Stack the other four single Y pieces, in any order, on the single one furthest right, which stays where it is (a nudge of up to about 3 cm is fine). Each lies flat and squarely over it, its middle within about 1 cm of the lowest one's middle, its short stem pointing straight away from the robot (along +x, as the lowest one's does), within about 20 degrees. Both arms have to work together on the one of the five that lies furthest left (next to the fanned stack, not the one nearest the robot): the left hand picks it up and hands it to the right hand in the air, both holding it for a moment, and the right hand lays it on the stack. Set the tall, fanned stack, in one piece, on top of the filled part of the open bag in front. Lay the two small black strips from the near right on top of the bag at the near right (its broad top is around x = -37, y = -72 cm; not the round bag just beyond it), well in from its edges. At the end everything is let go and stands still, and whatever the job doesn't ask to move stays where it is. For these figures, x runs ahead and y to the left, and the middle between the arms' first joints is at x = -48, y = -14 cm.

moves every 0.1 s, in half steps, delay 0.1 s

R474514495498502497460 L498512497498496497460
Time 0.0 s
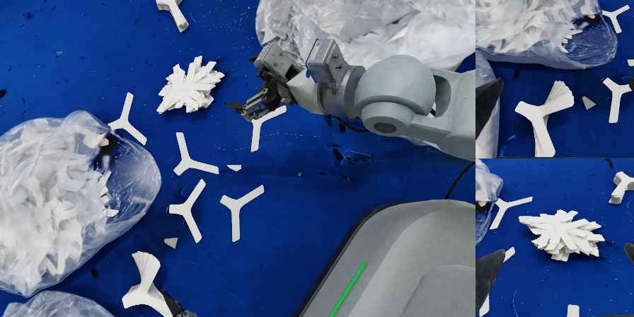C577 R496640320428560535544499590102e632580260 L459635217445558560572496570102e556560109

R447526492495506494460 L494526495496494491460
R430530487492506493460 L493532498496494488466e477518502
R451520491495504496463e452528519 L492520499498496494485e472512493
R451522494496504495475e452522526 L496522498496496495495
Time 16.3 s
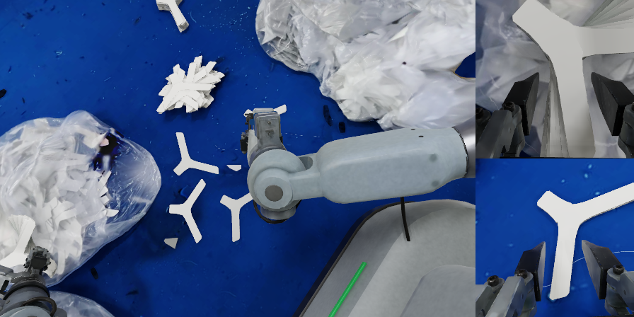C577 R509684309488584553598504517034e601592277 L388673233451581532537486592046e473579141

R496490491498478501500e529490506 L523454498
R489490488498470501500e532488509 L540452490
R495492494501478502500 L535458494
R490490493501474502500 L540478507501506502500
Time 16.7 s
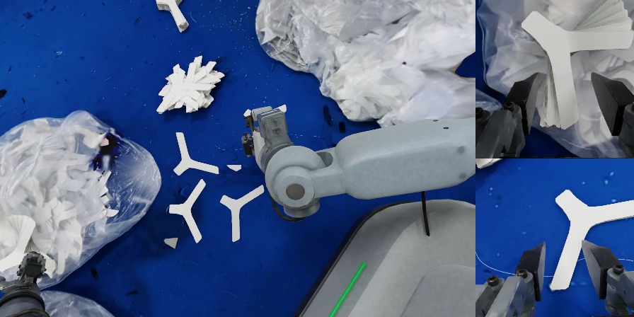C577 R508682308479584550595504532034e606589281 L392665232451581532537486592046e474577134

R481492484500464500500 L553498511498512501500e501486474
R478492487500462500500 L561506512498514501500e499486476
R470492483501462502500 L561506512498516501500
R467492482501462502500 L561506512498516501500
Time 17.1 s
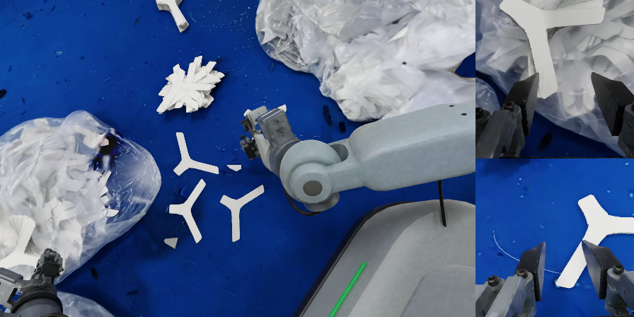C577 R503680305467583544584505554034e610585287 L402664234453581535544487589046e475575130

R466496481500462500500 L560506510498514501500
R465498483500462500500 L561504512498514501500
R465500483501462502500 L562504513498514501500
R468500484501462502500 L561504512498514501500
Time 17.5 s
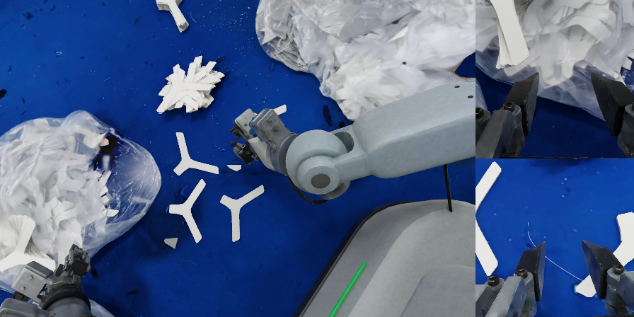C577 R495679301454583532563505577034e610581295 L415665236456581539554489583046e477574126

R471502484500462500500 L561506512498516501500
R470502487500462500500e493486528 L561506512498516501500
R470502487501462502500e489486526 L561506512498514501500
R473504487502464499500 L563506511498514501500
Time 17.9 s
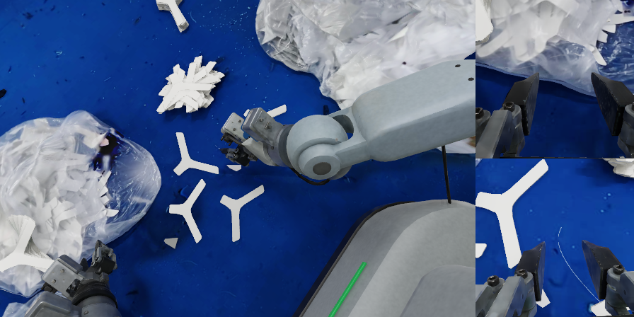C577 R489679297446582519542506591034e608578302 L426666238459581542562491578046e478573124

R473504490502464499500 L562508509498514501500
R469502488501462502500 L560510510498514501500
R473504490503462500500 L561512512498514501500
R474504489502464499500 L561514512498514501500
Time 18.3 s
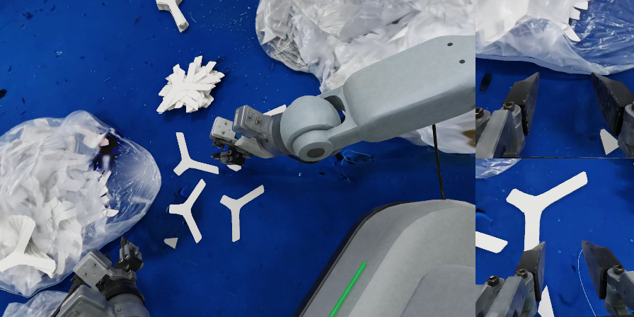C577 R482679294442581505515505599034e604574308 L437667240462581545570493571046e480573123

R473504490502464499500 L562514513500514500500
R471504491502462499500 L561516512500514500500
R472504493502462499500 L561518512498514501500
R472504493503464500500 L561518512498516501500
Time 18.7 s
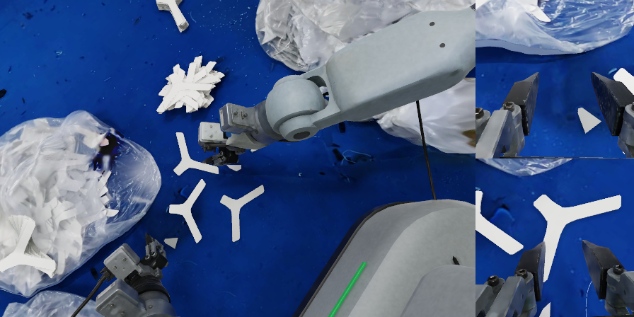C577 R477679290443581488487505599034e596571314 L449670242466581548576495564046e481574123

R469504488501464502500 L560518513497516500500
R465504483500464500500 L558520511497514500500
R462504489503464500500 L560520513498514501500
R462506489501462502500 L557522510498512501500
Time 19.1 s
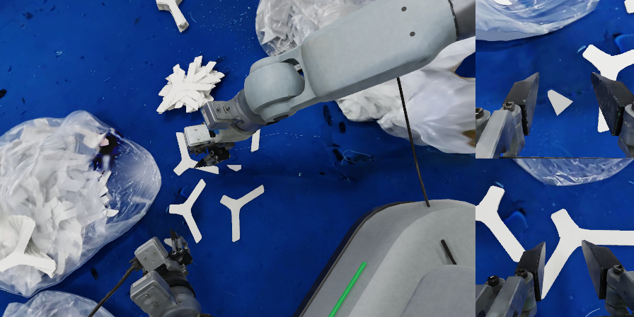C577 R470679287447581474460504592034e586569318 L460674244470581550583496555046e482575124

R467508489500464500500 L556524508500510500500
R481508502502480499500 L535516504500506500500
R487508502503482500500 L528520501497508500500
R492512493502476499500 L528522504498510501500
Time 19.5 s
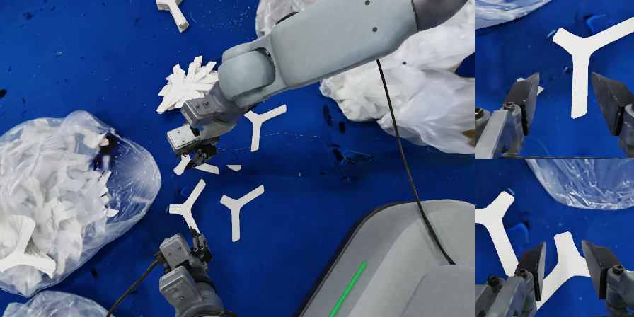C577 R465680285453580463442503581034e575567320 L469677246473581552587497550046e484577125

R486508495502478499500 L531522505498510501500
R491506502500490500500 L517514502
R496514501500494500500 L507514502
R498520497500492500500 L504516502
